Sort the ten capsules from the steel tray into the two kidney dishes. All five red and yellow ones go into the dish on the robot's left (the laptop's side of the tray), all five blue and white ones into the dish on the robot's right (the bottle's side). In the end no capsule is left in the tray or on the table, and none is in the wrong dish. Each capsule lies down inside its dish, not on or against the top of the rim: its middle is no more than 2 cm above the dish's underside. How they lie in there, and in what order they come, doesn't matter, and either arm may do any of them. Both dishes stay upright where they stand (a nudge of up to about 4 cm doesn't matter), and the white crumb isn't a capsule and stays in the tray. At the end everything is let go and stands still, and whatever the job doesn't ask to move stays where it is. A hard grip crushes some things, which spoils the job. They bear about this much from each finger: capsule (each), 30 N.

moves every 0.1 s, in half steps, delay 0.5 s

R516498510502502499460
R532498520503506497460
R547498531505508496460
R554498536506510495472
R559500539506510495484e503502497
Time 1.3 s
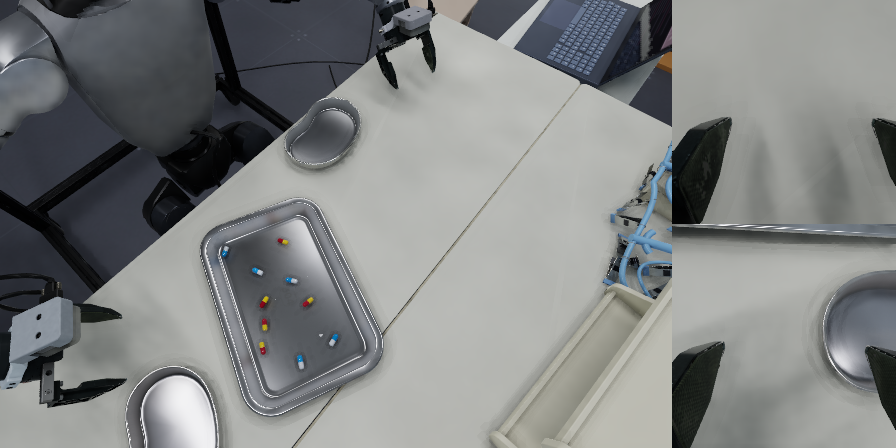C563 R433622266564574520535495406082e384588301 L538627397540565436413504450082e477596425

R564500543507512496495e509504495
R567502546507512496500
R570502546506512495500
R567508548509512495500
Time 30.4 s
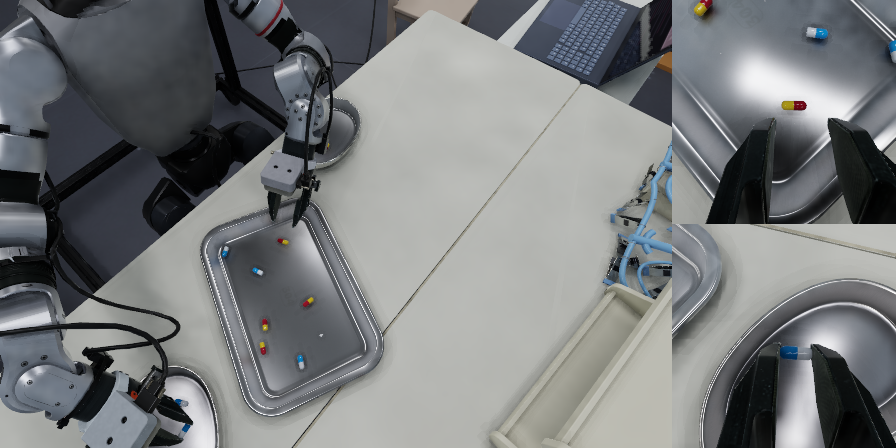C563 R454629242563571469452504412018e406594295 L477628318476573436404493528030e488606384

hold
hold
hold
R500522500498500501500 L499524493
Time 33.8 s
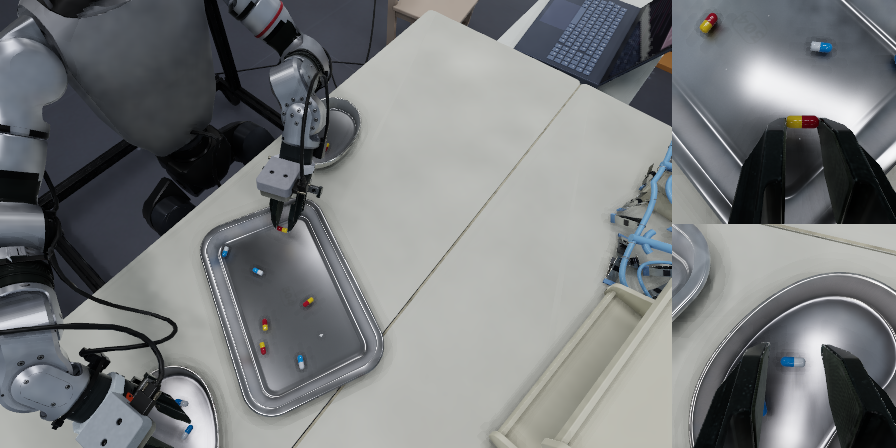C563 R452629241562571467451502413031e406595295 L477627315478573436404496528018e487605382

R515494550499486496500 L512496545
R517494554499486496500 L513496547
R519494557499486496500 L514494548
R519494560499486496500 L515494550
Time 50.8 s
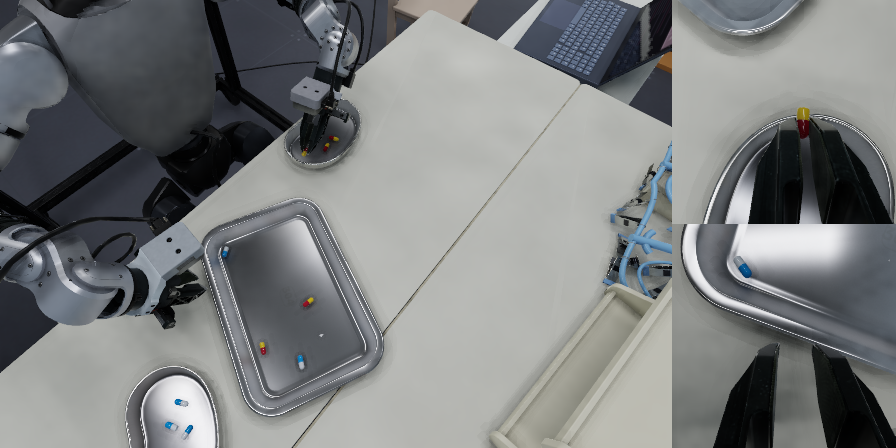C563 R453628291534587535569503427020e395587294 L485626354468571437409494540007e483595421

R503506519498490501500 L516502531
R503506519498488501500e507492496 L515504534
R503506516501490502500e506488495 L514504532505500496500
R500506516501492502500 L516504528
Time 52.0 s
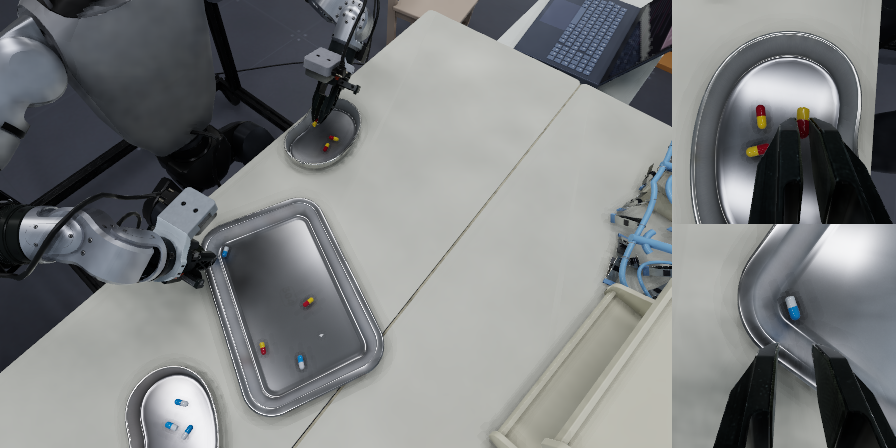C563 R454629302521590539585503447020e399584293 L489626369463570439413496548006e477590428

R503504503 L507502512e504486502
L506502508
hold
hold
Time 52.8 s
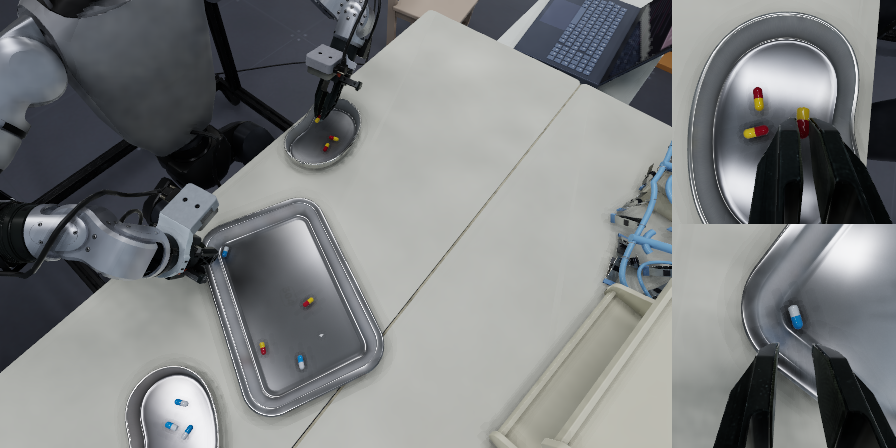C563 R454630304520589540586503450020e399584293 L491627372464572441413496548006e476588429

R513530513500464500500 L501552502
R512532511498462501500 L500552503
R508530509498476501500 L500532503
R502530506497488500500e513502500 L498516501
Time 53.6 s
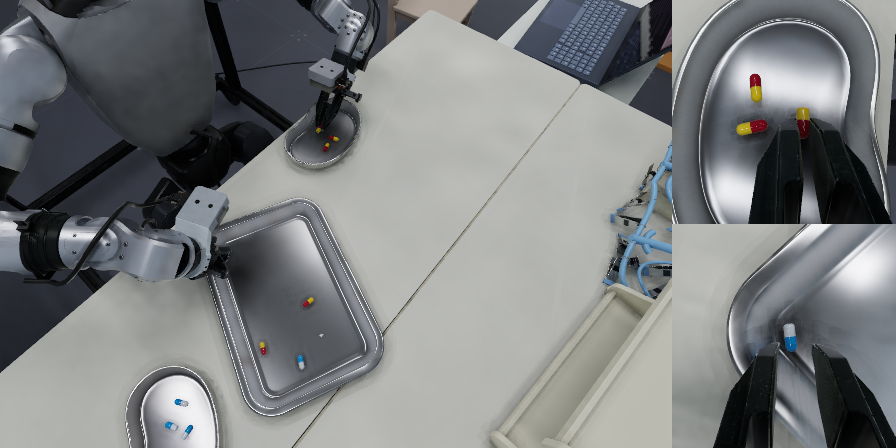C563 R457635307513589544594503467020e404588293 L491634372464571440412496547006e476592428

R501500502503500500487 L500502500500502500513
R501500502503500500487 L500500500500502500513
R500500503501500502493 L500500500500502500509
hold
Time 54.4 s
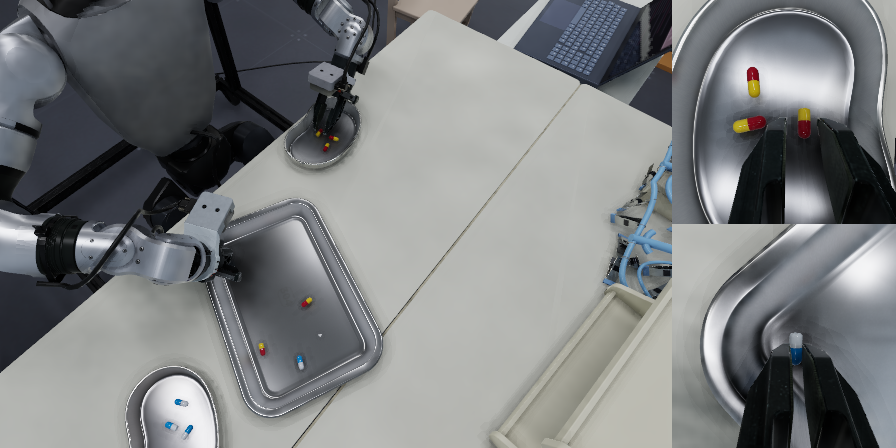C563 R458639307511590543595502470007e407589293 L491636372464572440412496548018e476593427

R497470500 L500468500
R498452491 L499450498
R503438485 L497442497
R504456489 L499460496
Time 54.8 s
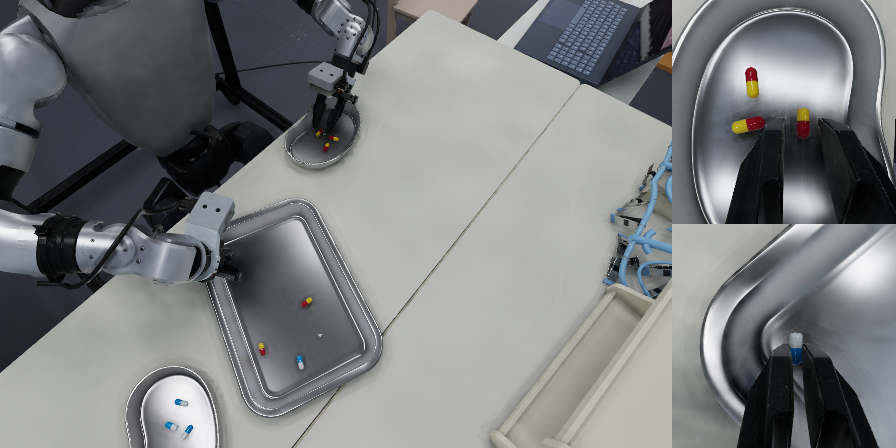C563 R458639307511590543595503470007e407588292 L491636372464572441413496548019e476592428

R503476495e500480494 L500478497
R505490496e502486496 L500492500
R502494496 L500496500
R503496497
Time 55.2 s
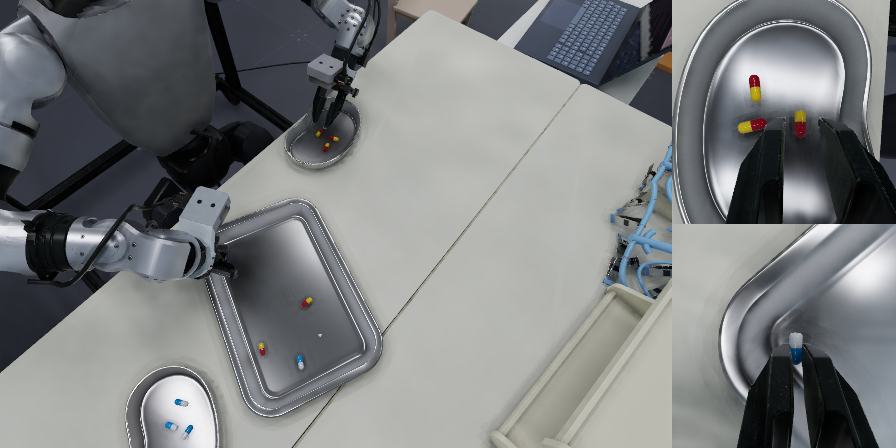C563 R457634307510589544595504470007e406586292 L491630373464573442413496549019e477590429

R503494495
R503494495
R505494496
R503496497
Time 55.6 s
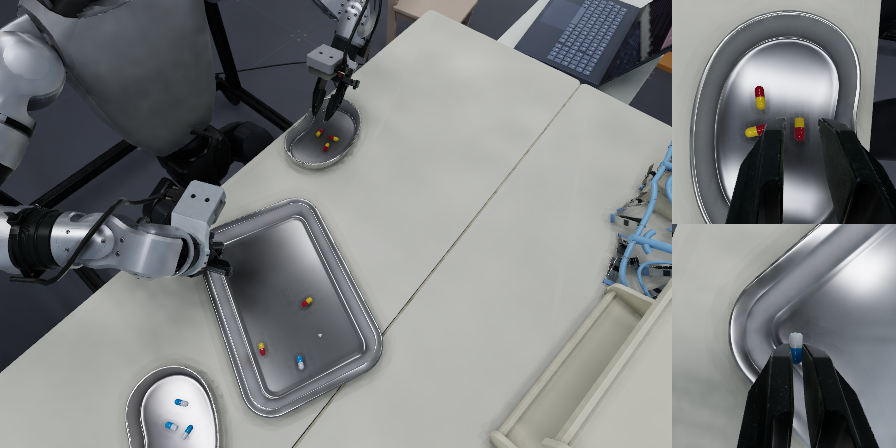C563 R457631306510589544595504470007e405583291 L491627372464572441413497549019e477588429

hold
hold
hold
R496498480500514500500 L500496472500490500511
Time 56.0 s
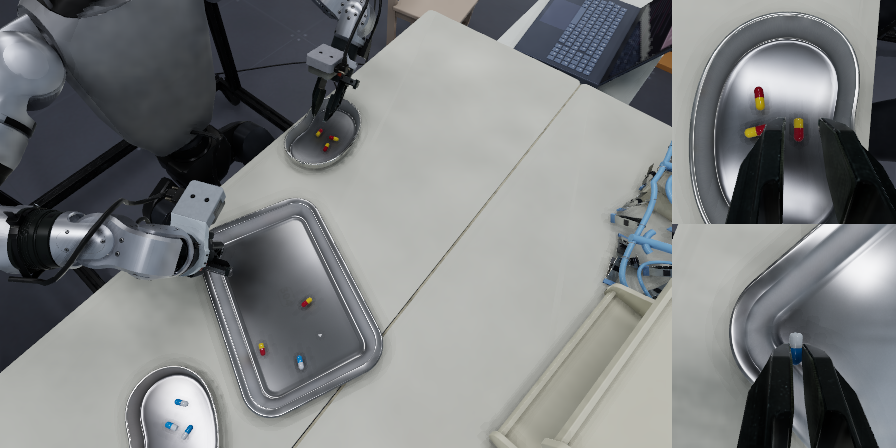C563 R457630306510589544595504470007e405583291 L491627372464572441413496548019e477588429

R491494461501530502500 L497494443500482500511
R487494451503540500500 L494494424501476502506
R487494451503542500500 L491500427503474503500
R490496454502538499500 L490504432503476503500
R490496454502536499500 L490506438503478503500
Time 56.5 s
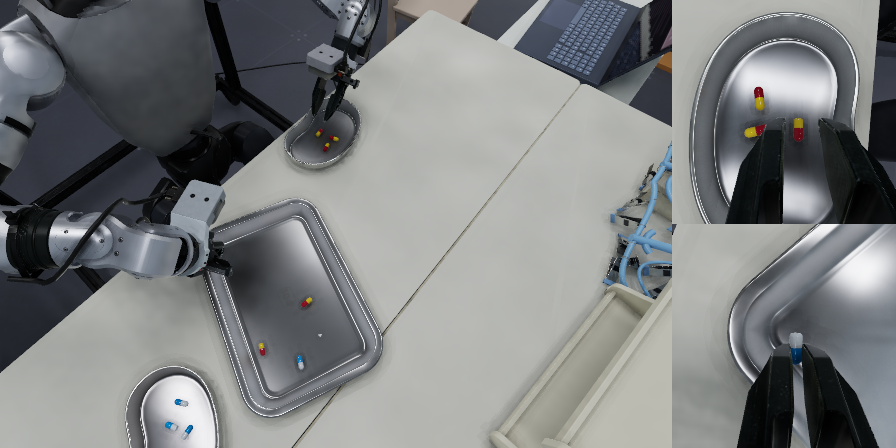C563 R457630305511589544595503470007e405583291 L491627372464572440412496548022e477588429

R491498455503536500500 L491506440504478502500
R490498454503538500500 L491506440505478503500
R489500452503538500500 L491506440504478502500
R486500452502538499500 L491508440504478502500
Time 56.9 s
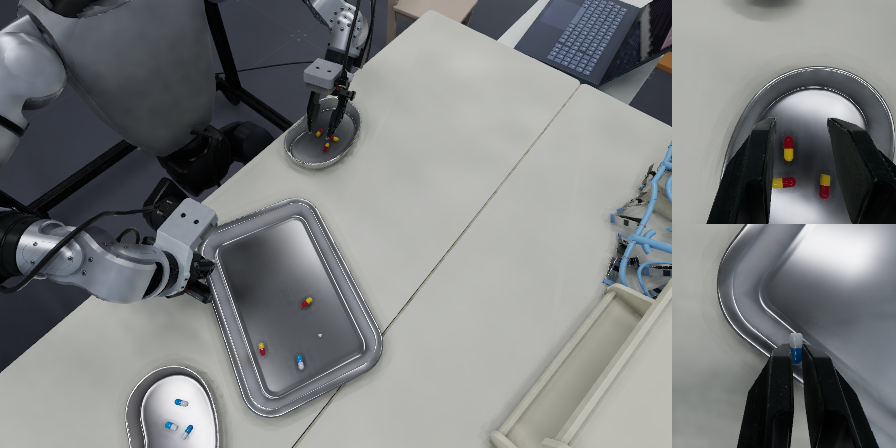C563 R455629298519589541588503452007e401581291 L491625361472572436407498537030e481590426

R487498453502536499500 L492508441504480502500
R488498455502536499500 L497506443506480500500
R488500455502534499500 L498506447504480499500
R487502456503534500500 L499506449504480499500
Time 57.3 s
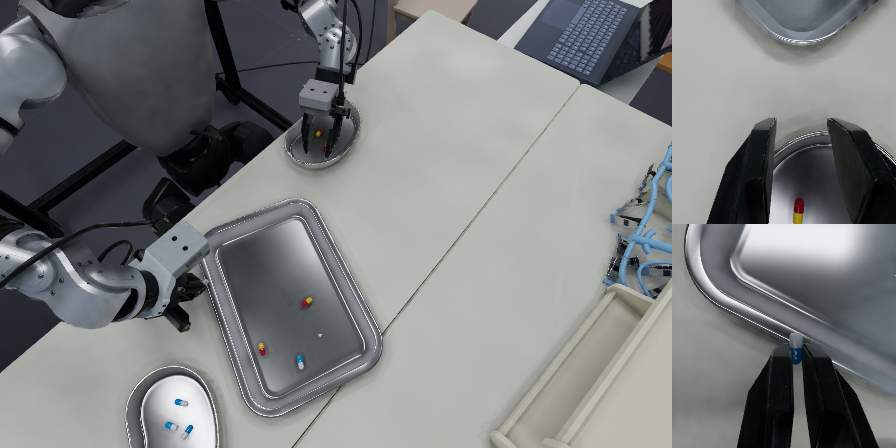C563 R454628290528589537576503435007e398579292 L490624348481572433403497524030e485595418

R485502458500532500500 L499506449504482499500
R485502458500532500500 L502504446503482497500
R485502458500532500500 L503504445503482495500
R487500456501534502500 L505504444503480495500
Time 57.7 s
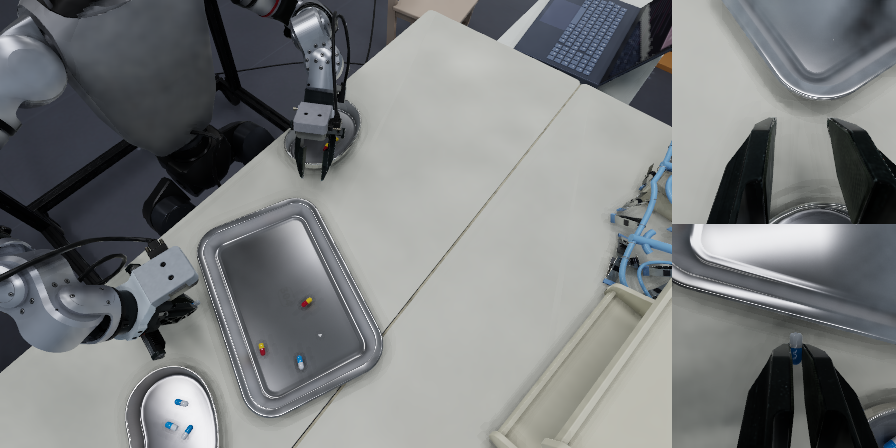C563 R452628281537588530558503419007e396578292 L488624335489572431401495510030e487603404

R485502458501534502500 L505502441503480495500
R484504456503536500500 L504502439503480495500
R487504456502536499500 L499502436502480496500
R486506455502536499500 L493500433500482497500
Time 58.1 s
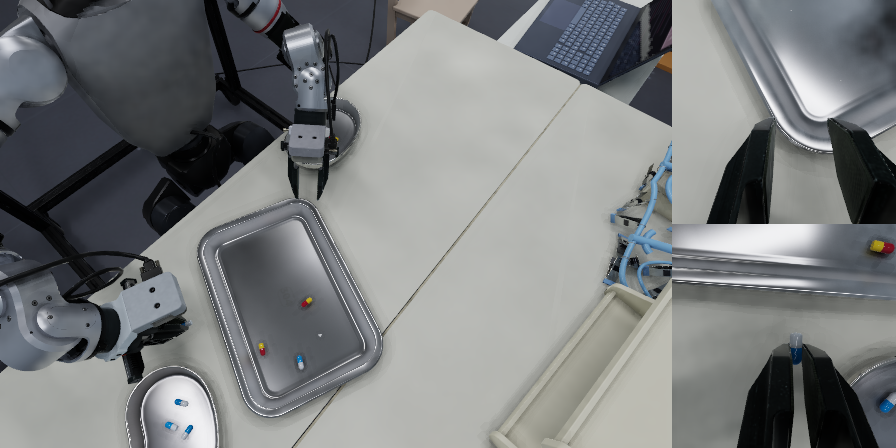C563 R450628273543587523543502410007e395578293 L486625326495572431400493500030e485608391

R484506456500536500500 L496498433500480494500
R486506455500536500500 L503496432499480493500
R485504458502534499500 L501496436499482493500
R486504462502530499500 L504496442499482493500
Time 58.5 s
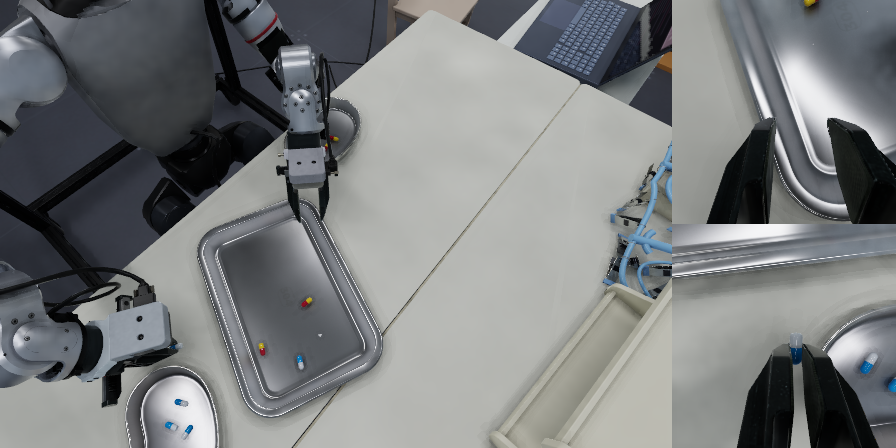C563 R448627266547587514524502403007e396578292 L487626316506574433401495486030e481610379

R488504473501520502500 L501494457499490493500
R492504478501518502500 L500492463498492491500
R490506479501516502500 L498488463498494491500
R489508481500516503500 L496486461496494493500e496482477
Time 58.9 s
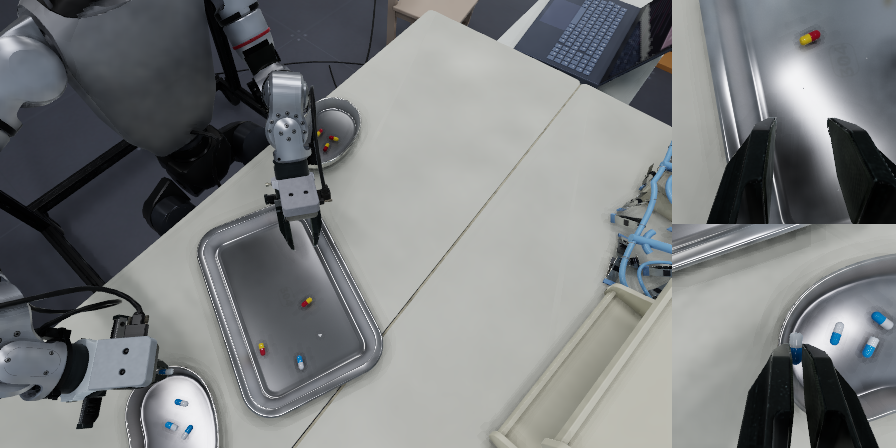C563 R446628258550586504504502400007e396579292 L486627305512574434404493474030e475609369

R491506486500512503500 L497484469496496493500e503484482
R493504488500510503500 L488486471496500495500
R493506488501510502500 L486486470496502495500
R493506488501510502500 L486484468496502493500
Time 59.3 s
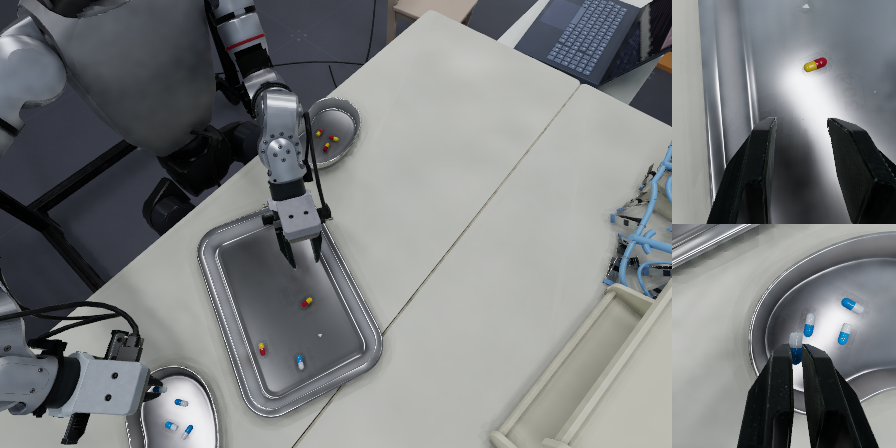C563 R445628254551586498492503400007e398579292 L487629299518575436406494467030e472607364

R491506486500510503500 L489484468496500493500
R493504488500510503500 L490484469496500493500
R494504492500506503500 L494482477495500491500
R495504497 L494482484495502491500
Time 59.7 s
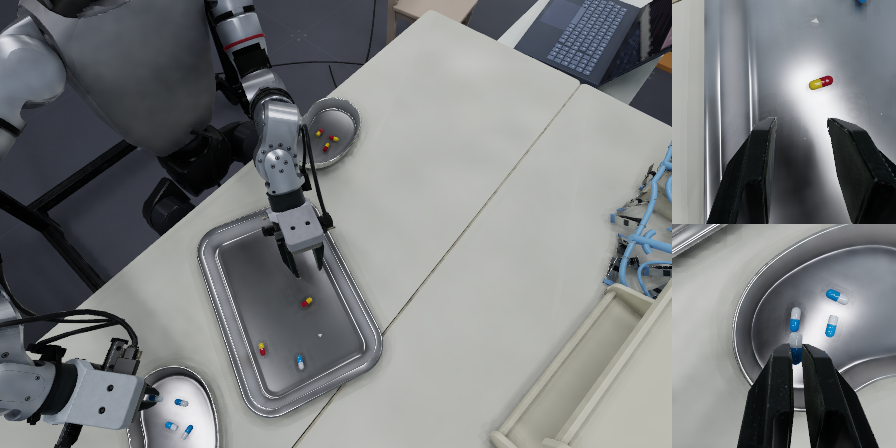C563 R444628251551586494484503401007e399580292 L488629295522575438408495461030e472605361

R496504498 L493480485495504491500
R497504500 L493480485496506493500
R496506501 L493482485496504493500
R496506501 L493482485496504493500
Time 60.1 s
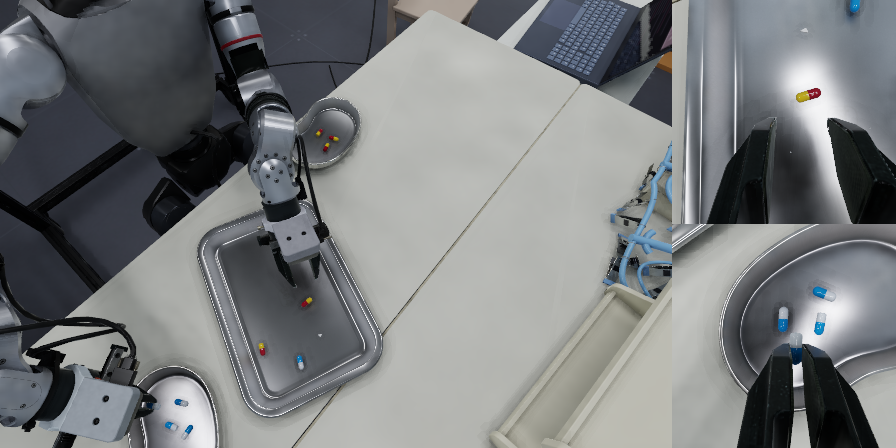C563 R443628249551586492479503402007e400580292 L487630292523576439409494459030e471604359

R496504501 L495486491496504493500
R496504501 L496488493498504494500
R498504501 L496492495
R498502501
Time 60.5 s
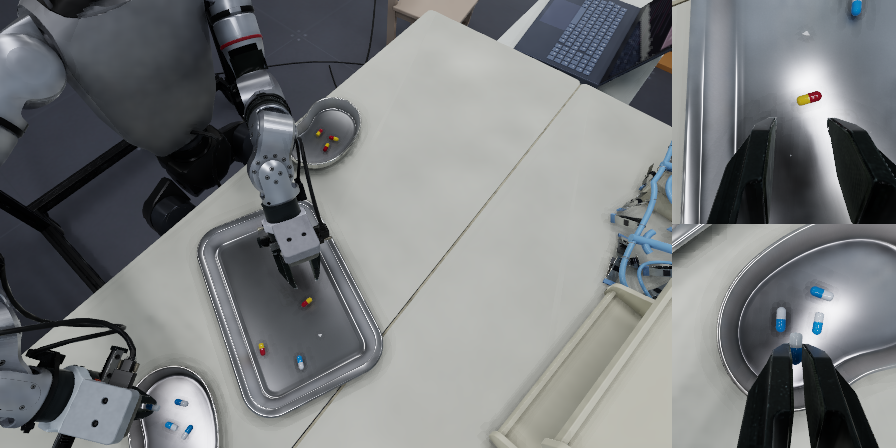C563 R443628248551586491478503403007e400580292 L487629292524575438409495458030e471604359

hold
hold
hold
hold
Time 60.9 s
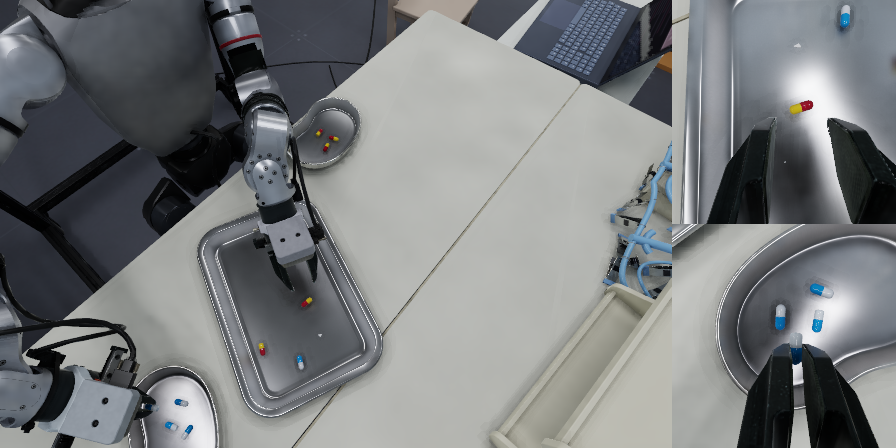C563 R443629248550586491478503403007e400580292 L486628290525573437408497460030e471603358

R499522498 L500512494500490500500
R499544498 L500524487501482502500
R500552497 L503536485501474502500
R499546496 L508542488501472502500
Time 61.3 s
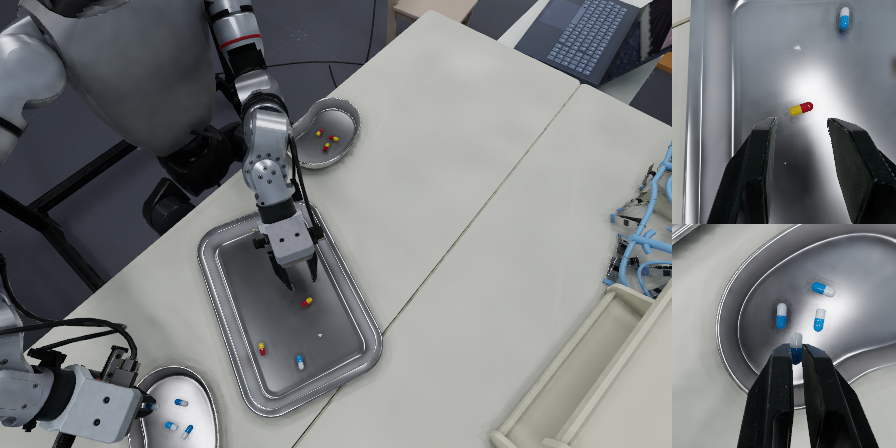C563 R443629249550586491478503402007e400581292 L486627290525573437408497460030e470603358

R499526496 L511540488500482500500
R497510497 L514540491502490499500
L510526494
L506512498
R500502500497500500514 L502504499500500500483
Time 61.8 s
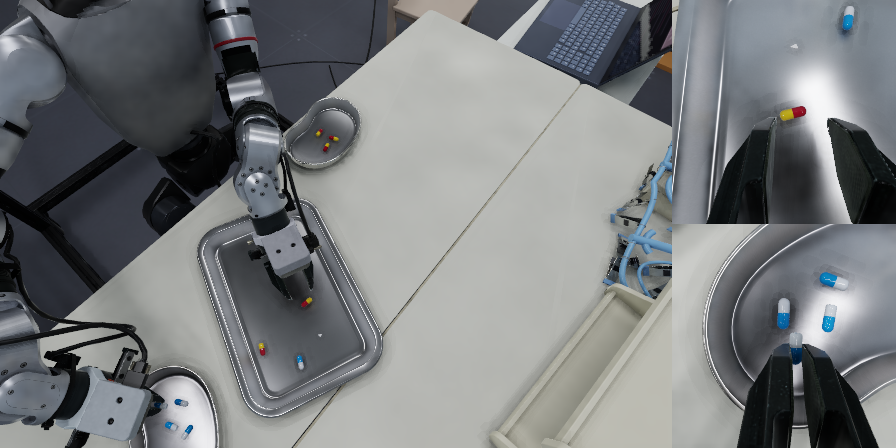C563 R443636249550586492478504403007e401584292 L485631288530573439412497452030e467603356

R500502500497500500514 L500504500500502500483
R502498499499500498509 L501504502500500500490
L501504502
L500504503
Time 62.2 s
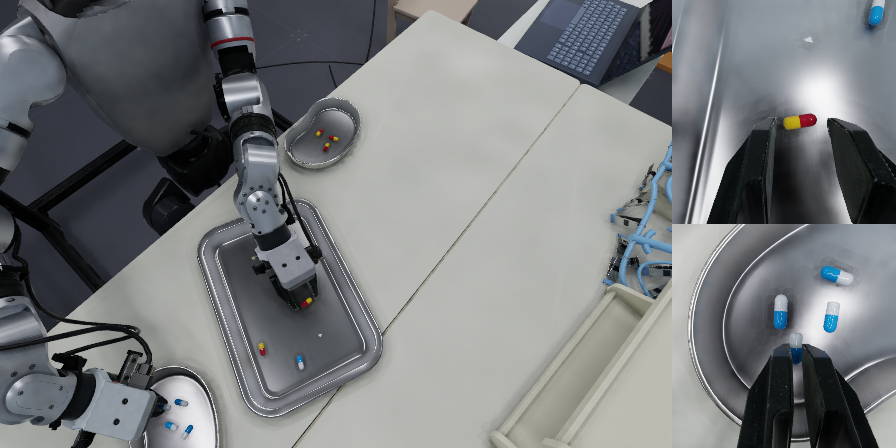C563 R442638249550586491478503403007e402585292 L487636286535573442416497446030e466602355

L500504503
L500502503502500499506
R500482500 L498486504
R500466500 L498470504
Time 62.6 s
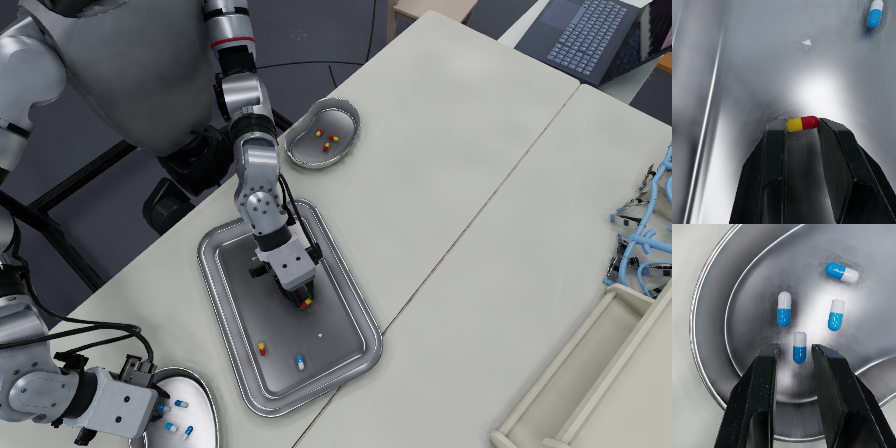C563 R442639249550586491478502403020e401585292 L487636285534573441416496446017e466602355

R503452503 L495452507
R505448506 L491440505
R505466506 L490454501
R505486506 L494476500
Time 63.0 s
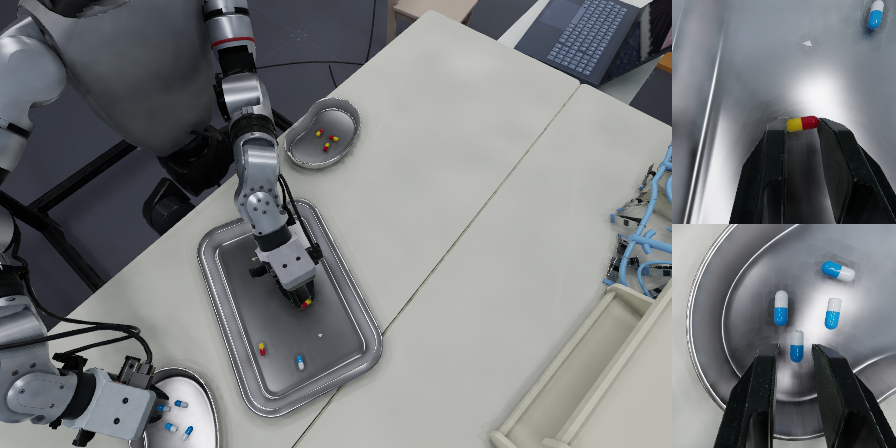C563 R442639248550586490477502403020e401585292 L487636285535573441416496446017e466602355

R504500505 L496488495
R503500503 L496492495
R503500503 L498490494
R503500503 L495490494
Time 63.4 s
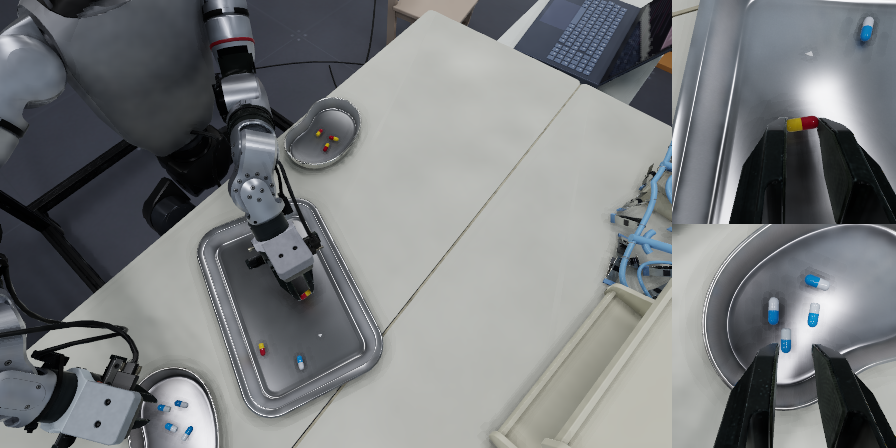C563 R442630247549586488477500403020e399581292 L486630287536573442416499446017e466602355

L496492495
L497496497
hold
hold
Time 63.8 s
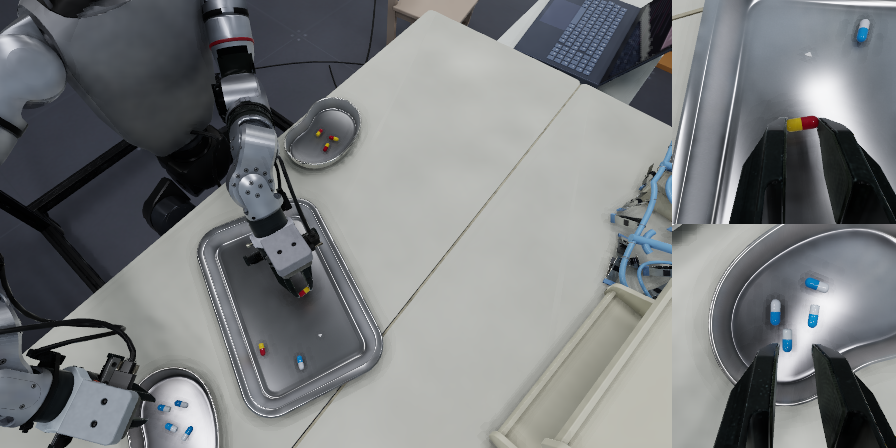C563 R442629248549586489477500403020e399581292 L486629288536574443416499446017e465602355

hold
hold
R508500504502504499500 L502500512498506501500
R512498505500508497500 L504498523500510500500
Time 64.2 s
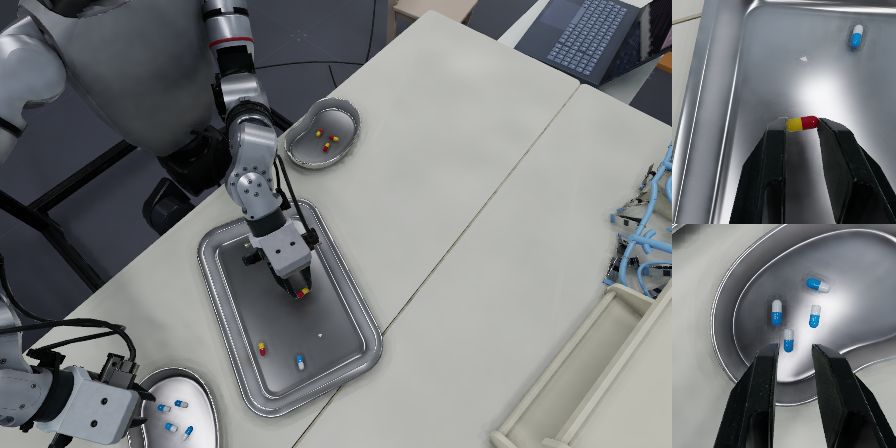C563 R442629248549586489477501403020e399581292 L486628287536573442416498446017e466601355

R519496507500510497500 L503496534500516500500
R519496507499512498500 L498496538501518502500
R519500507499514498500 L499498543501520502500
R523498509499516496500 L498498544500522500500
R522500510499518496500 L500498550500522500500
R525498511500518497500 L497498552501524502500
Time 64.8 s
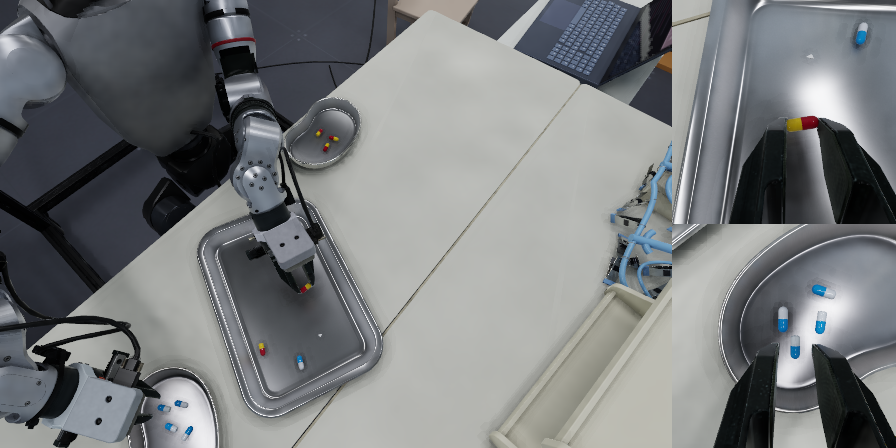C563 R444629249550586489475502403020e399581292 L487627290534573440414497448017e467603356

R527498511499520496500 L498498557500526503500
R529496512497520497500 L500500560501528502500
R529494512496520495500 L496500558500528503500
R527496511497520497500 L498500557500526503500
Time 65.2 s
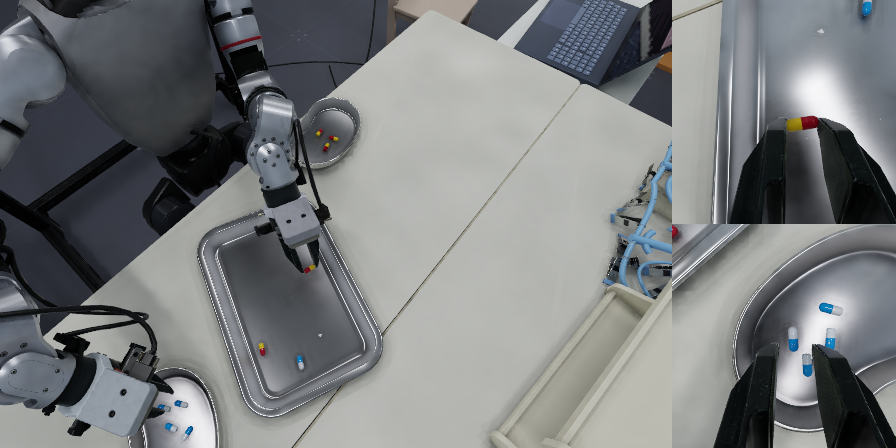C563 R447629250551585484467502406020e400582292 L488626297527573437409498458017e471607362

R523498509497518497500 L498502554500524503500e549488571
R522498508497518497500 L500500552500522503500e550480573
R524494506497516497500 L494500546498522507500
R521498509497516497500 L493498542498520507500
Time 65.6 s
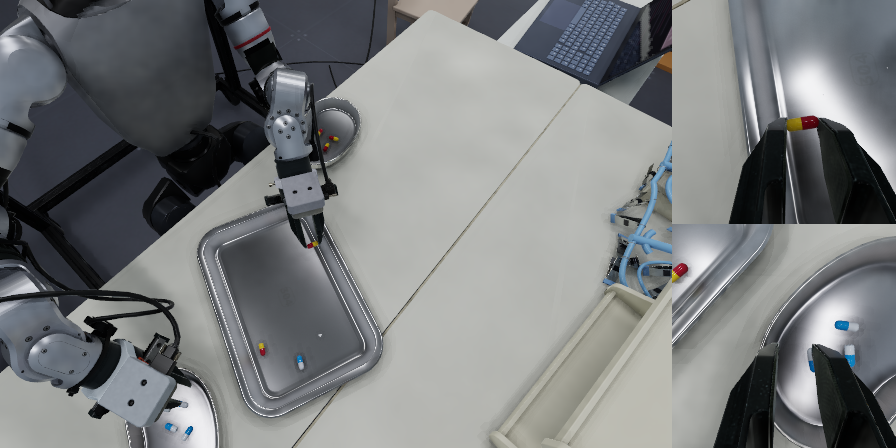C563 R452628252551583477456502410020e402585292 L489626307518573434404499472017e478609371

R521496506497516497500 L499500543498518504500
R524494506496514495500 L503498544498518504500
R522496508496514498500 L507498546497518503500e521464569
R522494508495514497500 L509496545496518501500
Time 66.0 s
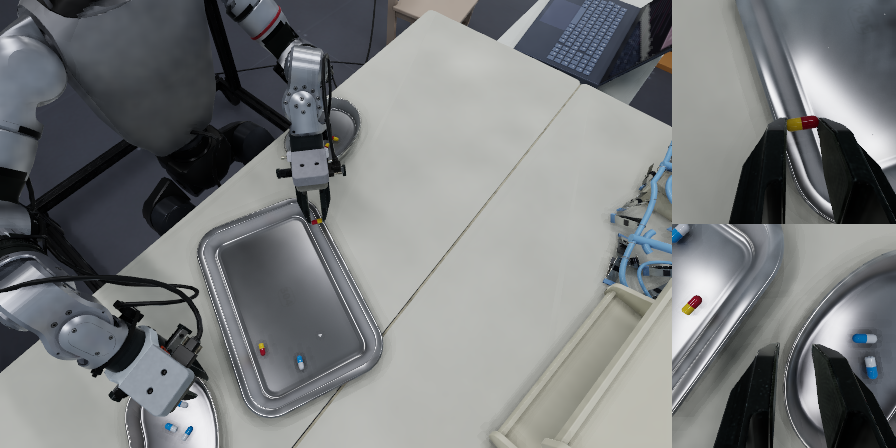C563 R457628255550582471446502416020e405590293 L490626317508574433401499487017e486607383

R525494508495516497500e519512507 L509496548496518501500
R525494508495516497500e518510506 L509496548496518501500
R533496511496518495500 L515496552496520498500
R536500515496518495500 L518494556497522497500
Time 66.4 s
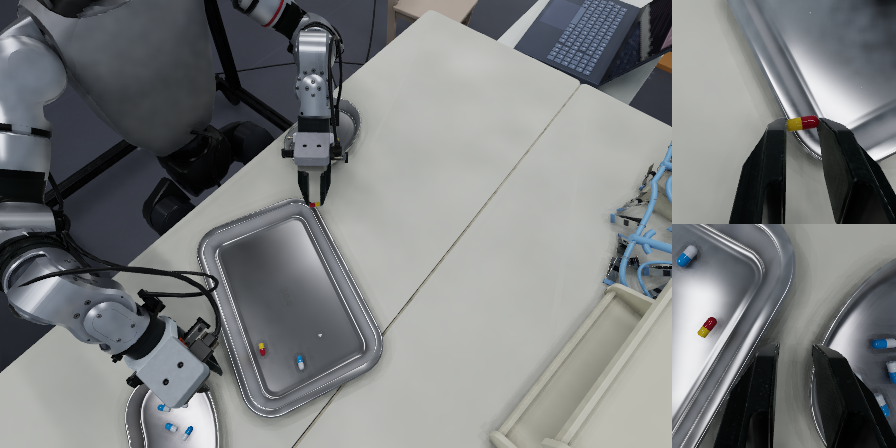C563 R461629256548581466439503421020e410594295 L490626326498574433400497500017e491602394

R537498513496522495500 L521494563497524497500
R537496510493524495500 L521494569497526497500
R540496513493526495500e535514520 L525494573496528495500
R539498512492528496500e535510520 L526492575495532494500
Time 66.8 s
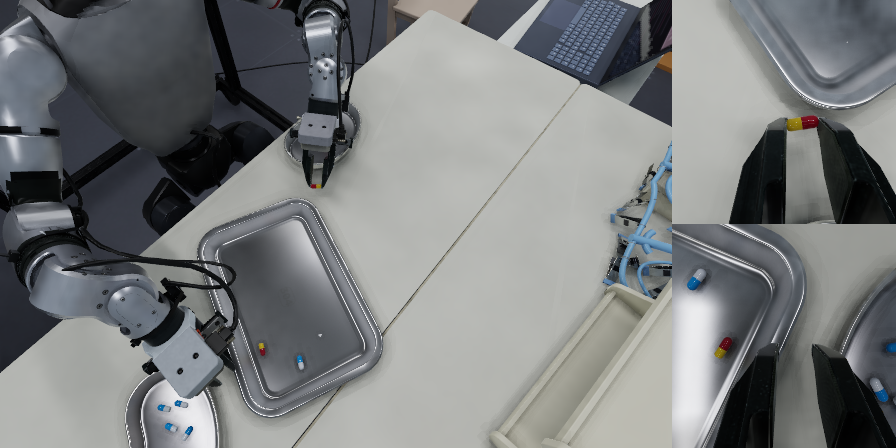C563 R465628258545579459431502428020e414598297 L490626335488573433401495512017e492595406

R544500515492526496500 L527492576494532492500
R545502520493524498500 L529492575495530491500
R528498508492516499500 L525492552496520493500
R524498506492514499500 L524494545498518491500
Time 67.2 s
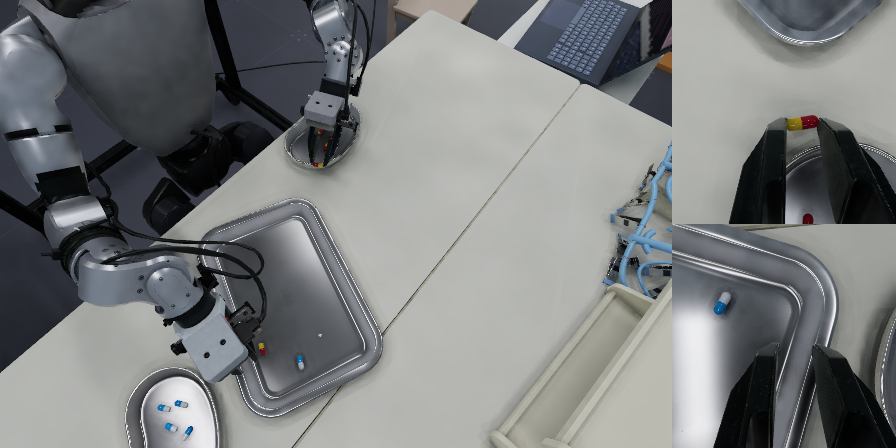C563 R471629261542577452422503437020e421602301 L491627347475573436404492529017e490588416

R524496506492512499500 L523498546500516494500
R527498511493512501500 L522500552502514493500
R519496507493508501500 L522498539502508493500
R518496506493506501500 L520498533502508493500
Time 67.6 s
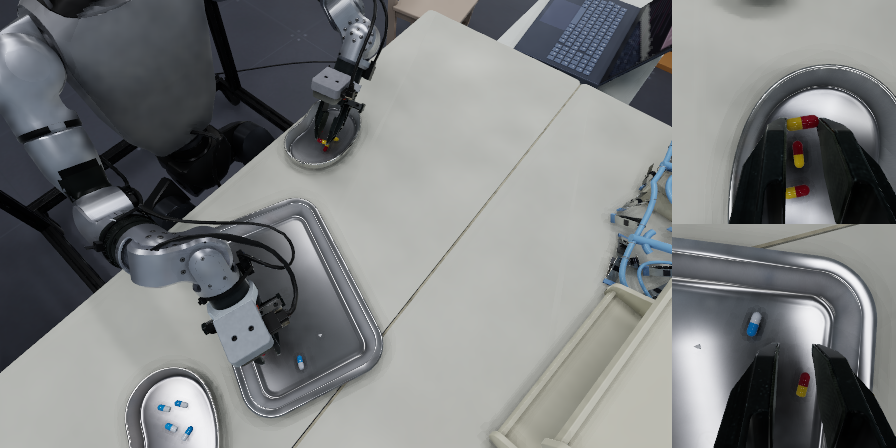C563 R478629264536575445413504450020e427603305 L493627360463571440412493546017e487582422

R518496506493504501500 L519498529502506493500
R519496507493504501500 L517500530503506495500
R516496507493504501500 L516500528502504496500
R516494507494504500500 L517500527502504496500
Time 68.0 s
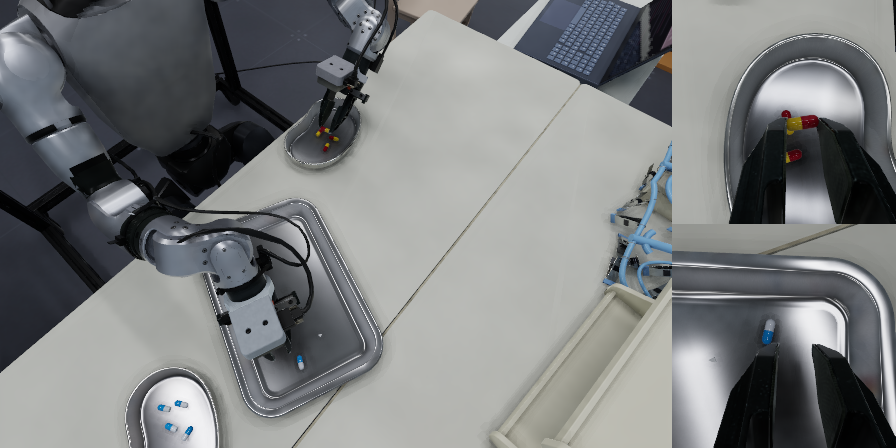C563 R481630265531574441410504457020e430604307 L494627366457570443417495555017e487582423

R516494507494502500500 L516500526502504496500
R518492509493502498500 L516500526503502495500
R515492506493500501500 L514500520503500495500
R512490505493498501500 L513500515
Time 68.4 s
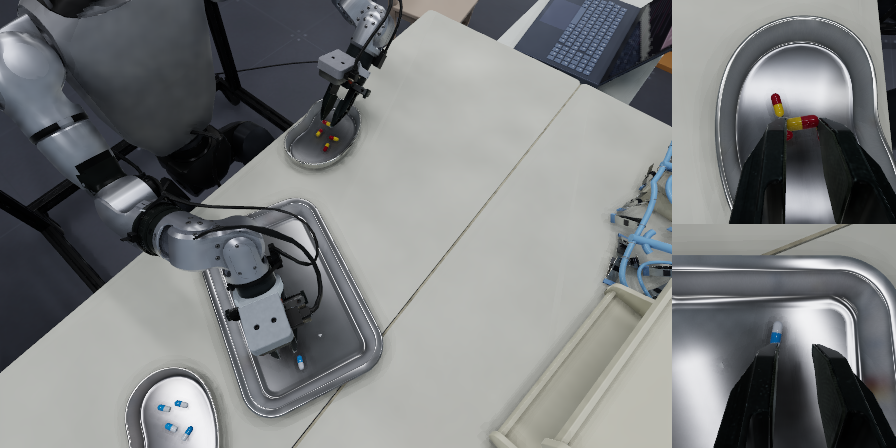C563 R482631265528574439408503462020e433603308 L495627370455571445420496560017e486581423

R509492505494496500500 L515498511505498496500
R509492505494496500500 L515498511505496496500
R509492505494496500500 L513498510503496495500
R509492505494496500500 L513498510503496495500
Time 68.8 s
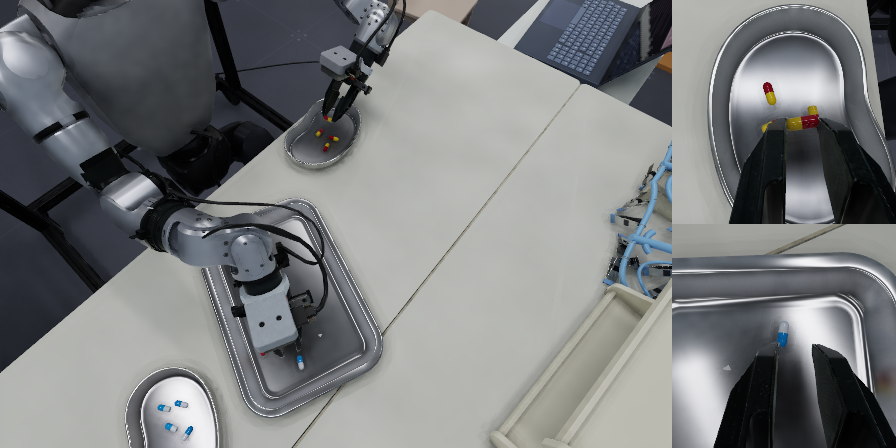C563 R484631266526573437406503466020e434603309 L495627373452570447423496564017e486582423

R508492504 L511498507
R507494502 L509498505
R504496502 L505500503
hold
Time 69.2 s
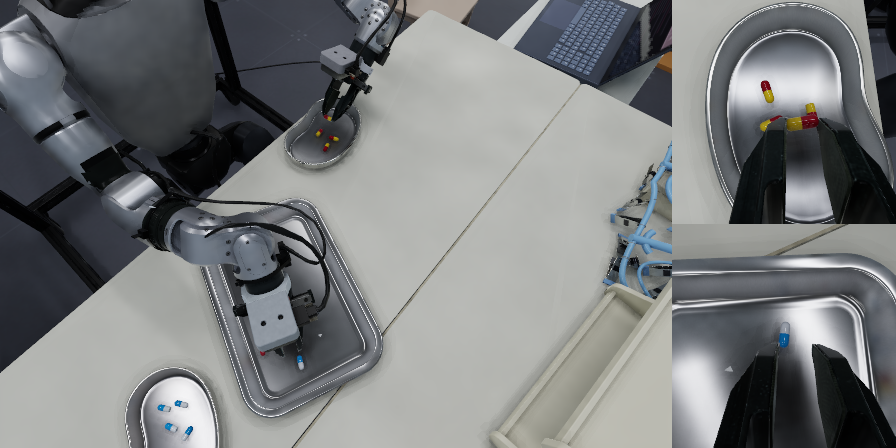C563 R484631266525573436406503466020e435603310 L495627374452570448424496564017e486582423

hold
hold
hold
R505522491 L498522501
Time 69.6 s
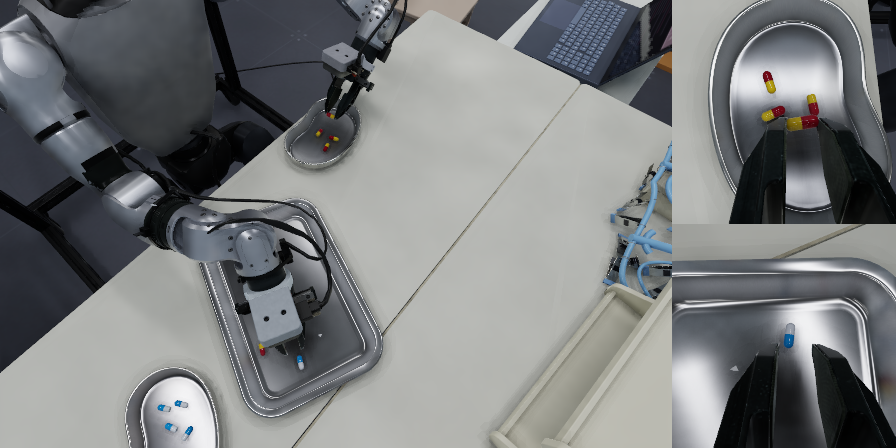C563 R485630267526572435407502465020e435603310 L497627374454572448423497563017e486581424

R507546481 L498544501
R505556478 L500554500
R498552476 L500548500
R497530484 L501528502
R495514491 L498514501
R495504494498502501487 L499504498498500501514
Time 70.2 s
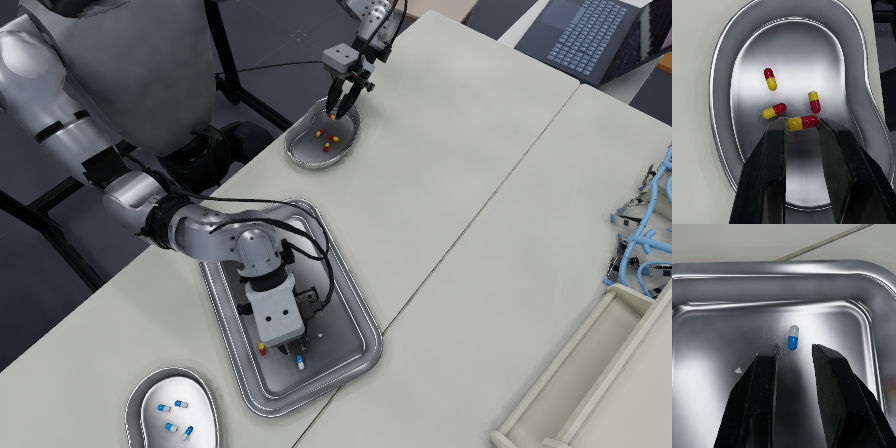C563 R486632266527571436407503464020e435603310 L497629375454572448423497563017e486582423

R495504497500502503487 L496502495498500501514
R495504497500502503494 L496500495498500501508
R495504497 L496500495
R496504498
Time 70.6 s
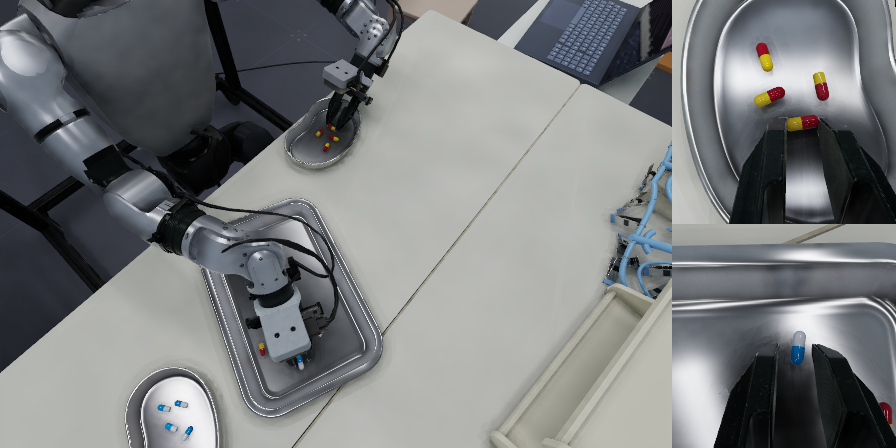C563 R487639264527571435407503464020e436602310 L497636375455572448422496563017e486588422

R496504498
R496488501 L500482497
R494472502 L502466499
R496452508 L500450497
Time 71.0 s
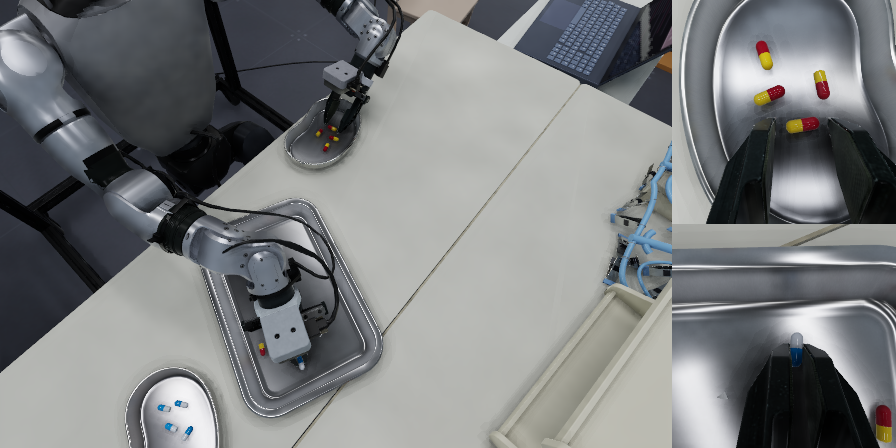C563 R487639263526571435406502465007e436601310 L497636375455572448423497563030e486588422

R499440511 L499444498
R501460510 L497460497
R501480504 L497480497
R503492500 L499494498
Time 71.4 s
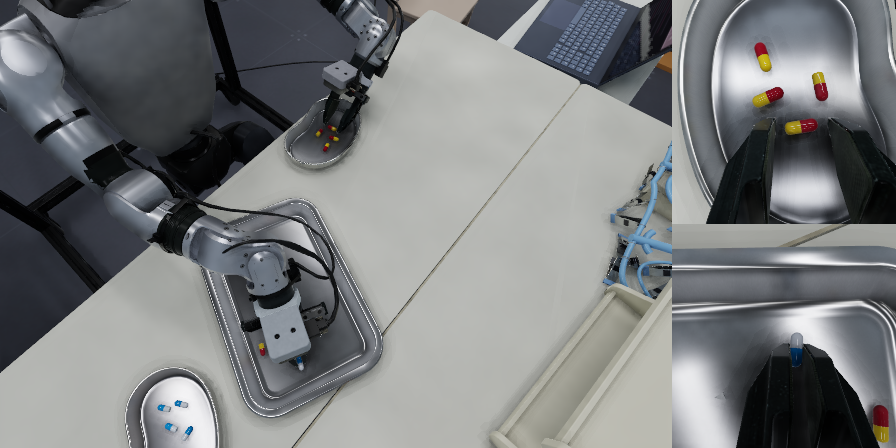C563 R486639263526571435406501465007e436601309 L497636375454572448423496563030e486588422

R503494500
R503494500
R503494500
R503494500
